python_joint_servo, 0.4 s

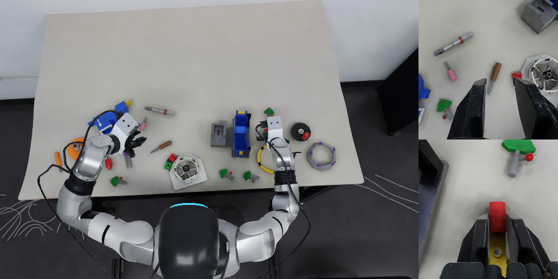R joints -30 -37 6 17 30 59 11, 380 -246 18, 64 8 -76, 12 -99 0, 15. L joints -55 77 -18 -12 -58 79 -41, 310 168 198, 47 -47 -75, -71 -71 1, 25. Camera -10 -36 1051, 34 0 -94, -1 -100 -1
right.servo_j([-0.526, -0.649, 0.099, 0.290, 0.519, 1.037, 0.200])
right.gripper.move(0.015)
left.servo_j([-0.958, 1.341, -0.314, -0.217, -1.018, 1.373, -0.710])
left.gripper.move(0.025)

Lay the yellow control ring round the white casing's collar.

right.servo_j([-0.598, -0.719, 0.047, 0.152, 0.589, 1.257, 0.198])
right.gripper.move(0.000)
left.servo_j([-0.653, 1.419, -0.165, -0.282, -1.051, 1.137, -0.750])
